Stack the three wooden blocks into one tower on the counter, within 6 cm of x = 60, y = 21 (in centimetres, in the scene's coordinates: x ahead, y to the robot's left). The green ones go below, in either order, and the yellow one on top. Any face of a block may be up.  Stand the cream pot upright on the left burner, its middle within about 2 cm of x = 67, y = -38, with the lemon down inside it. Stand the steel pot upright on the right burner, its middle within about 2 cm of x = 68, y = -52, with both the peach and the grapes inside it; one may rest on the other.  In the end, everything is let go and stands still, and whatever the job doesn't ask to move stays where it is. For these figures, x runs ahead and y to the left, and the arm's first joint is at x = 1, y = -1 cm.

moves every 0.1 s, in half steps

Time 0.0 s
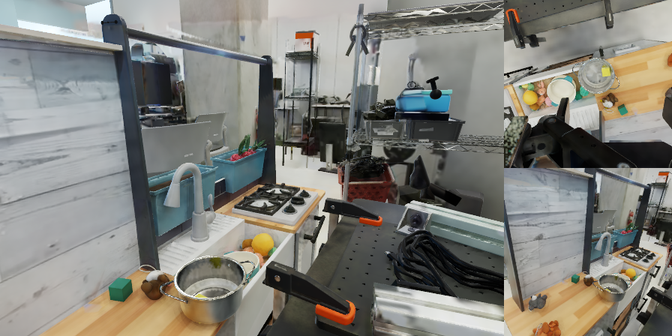C515 R491475346512599504432512427089e596382310

R501522514500500500495
R504546526500502500495
R506588554501502502460
R509622578501504502462
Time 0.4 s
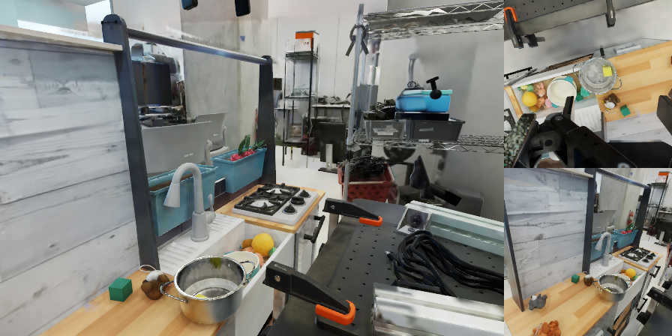C515 R491479347512599504431511428080e594382311

R513644594499504503460
R513656600499504503461
R512656601499506503472
R508654598499506503482
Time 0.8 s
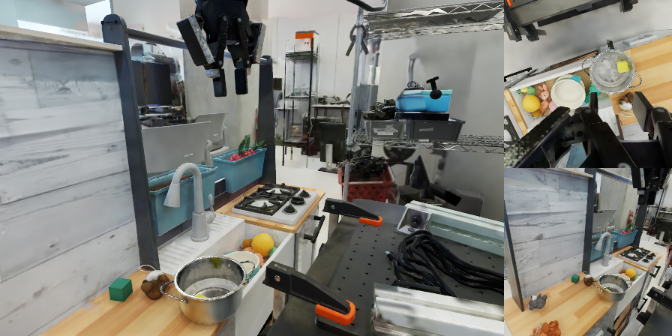C515 R493504363511599502428509432034e584384319

R506654597500506504492
R504652597500506504500
R504654597500506504500
R504654597500508504500
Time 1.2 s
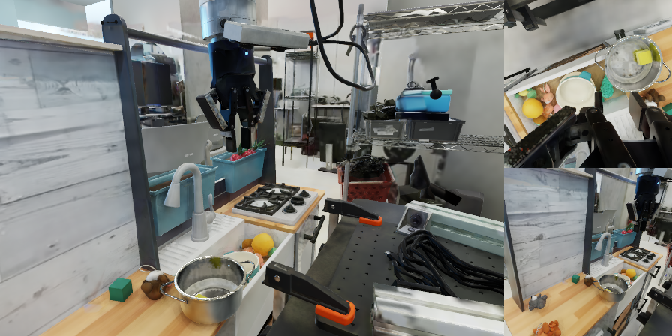C515 R496528376509600500424507435030e572390332

R503654600500508504500
R500654603500508504500
R500656603500506504500
R500660605500506504500
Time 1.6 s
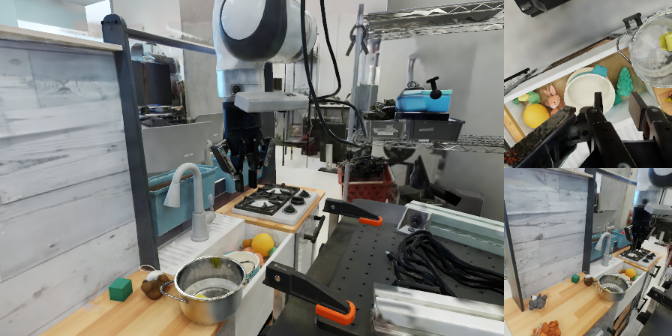C515 R498550389507600499420505440030e561401346

R500662605501506504500
R502662604501506504500
R502664604501506504500
R502664604500504506500
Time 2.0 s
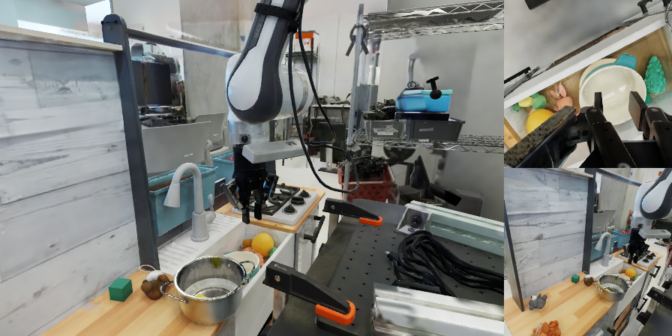C515 R501574403506600498417503444030e553417359

R500648594
R499632586501502504500
R494596567
R487566550
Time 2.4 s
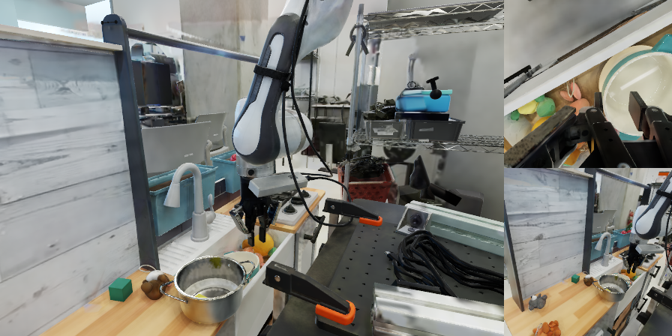C515 R504592413505600497416502446030e550434369

R484538536
R488522529
R491510521
R496504517
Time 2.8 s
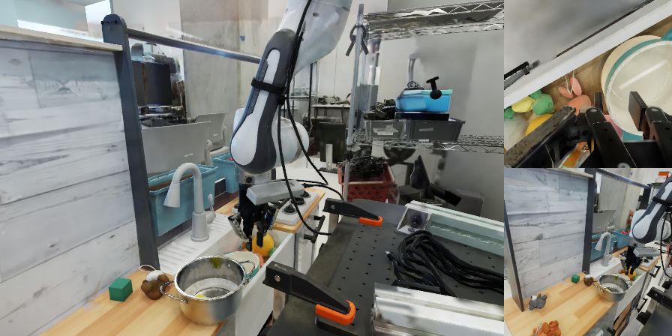C515 R502596415504600498416502446030e549439371

R497502514
R499500513
R500500511
R500500506
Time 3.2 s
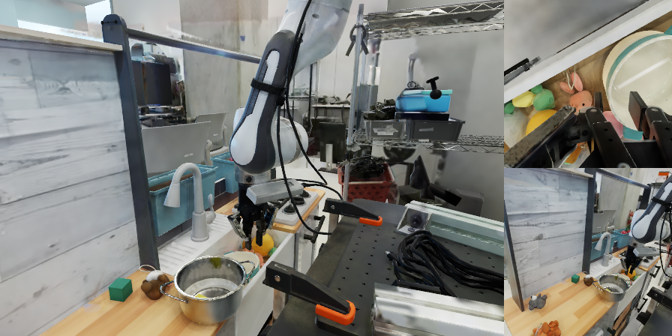C515 R502596417504600498416502445030e549439371

hold
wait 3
R501518497498500501500
R504536494497502499500
R504552494
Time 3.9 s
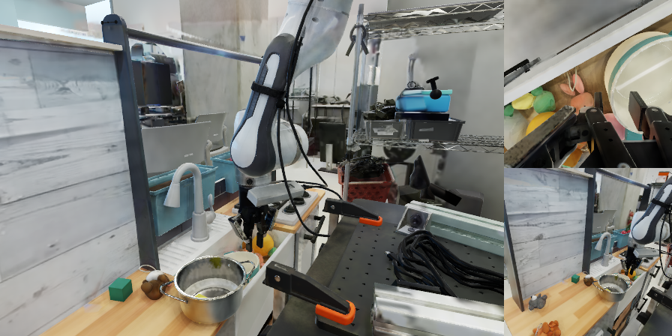C515 R502598417504600498417502445030e549440372

R502562495
R500554500
R497542503
R494524507
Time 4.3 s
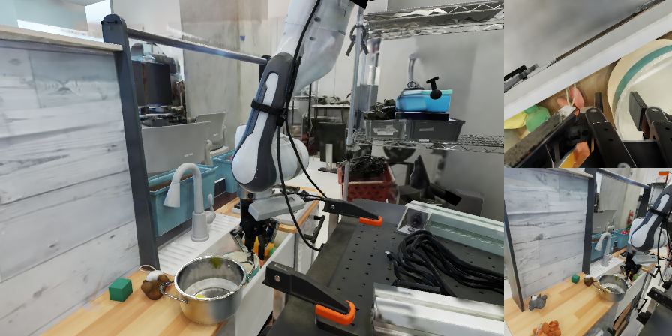C515 R504606415505600497416502445030e548447373

R494510507
R494502507500502500487
R495498504500502500487
R499498503500502500474
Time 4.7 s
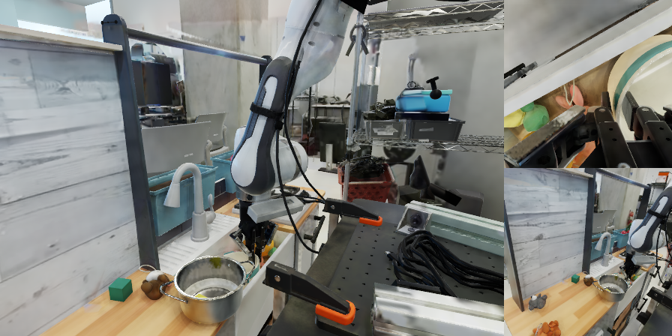C515 R503607416504600497416502445016e548449373

R500500500500502500483
R501500497498502501485
hold
R503480497
R503460492
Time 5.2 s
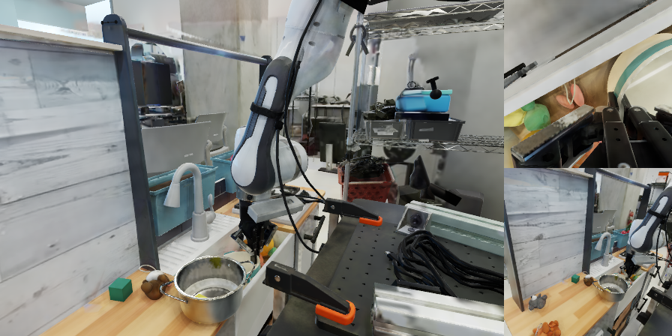C515 R503607417504600497416502445005e548448373

R502424493
R502390493
R504350499499500503496
R511322500
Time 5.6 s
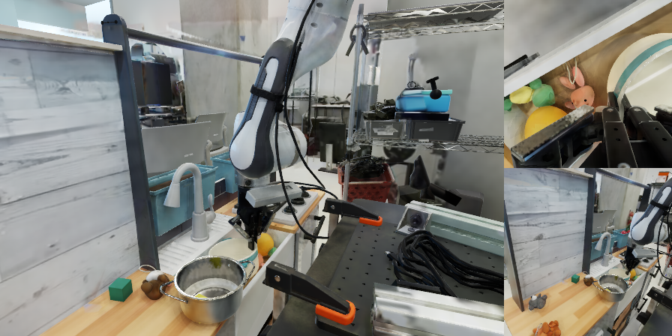C515 R501596420503600499416502446005e550440372

R525310514497500503496
R528306528
R544320545498498505496
R555338558498498505496
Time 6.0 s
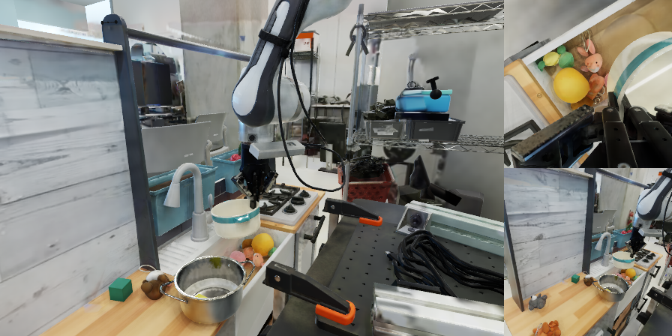C515 R502574427500600500416501446005e557425370

R559372580498498507496
R559398597498498507496
R552448615498498507496
R540486628499498509496
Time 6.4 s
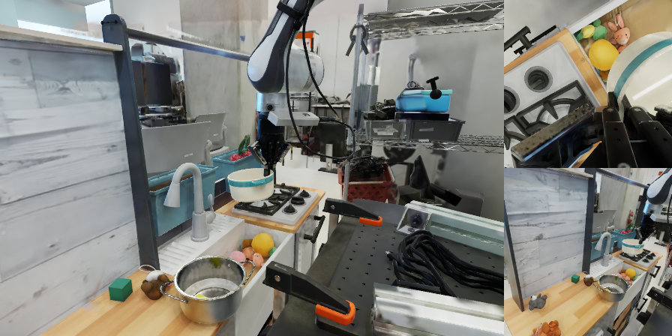C515 R513557447497600503415499447005e568418372

R528522637499498509496
R522548644497498510496
R516564646497498510496
R513568649497498510496
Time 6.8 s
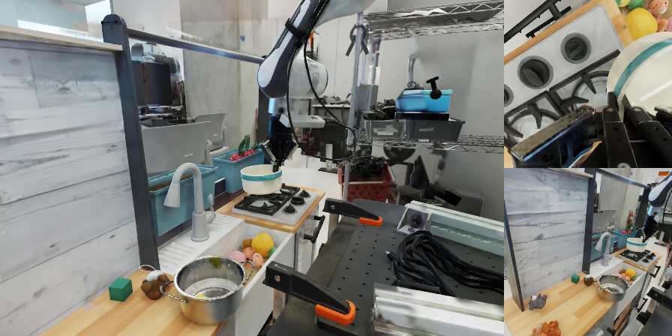C515 R521562467494600504415497447005e572429380

R506558631498498507496
R500546610498498507496
R489532577498498505496
R484518553498498505496
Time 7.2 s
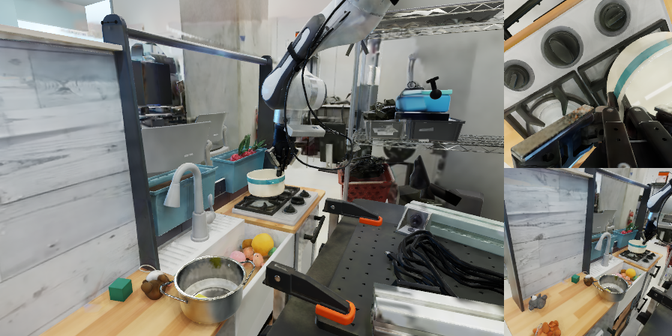C515 R524569482492600504415496447005e573445387

R482508535
R483502524
R486498514
R488496507
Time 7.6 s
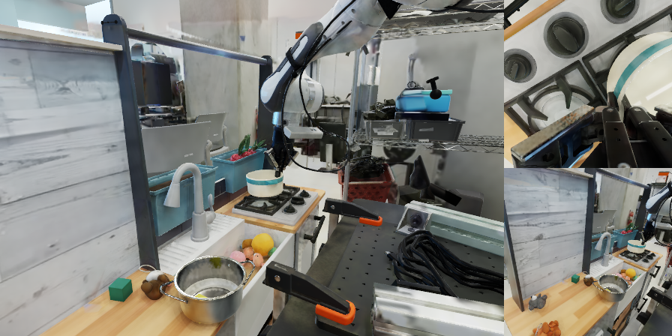C515 R524571486492600504415495447005e573450388

R488494503
R489494500
R491494499
R496496500
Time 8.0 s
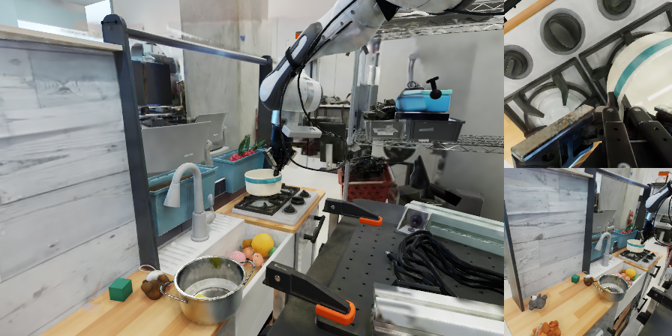C515 R522570487491600503416494446005e573451388

hold
hold
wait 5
R496510501
R493522505502500499496
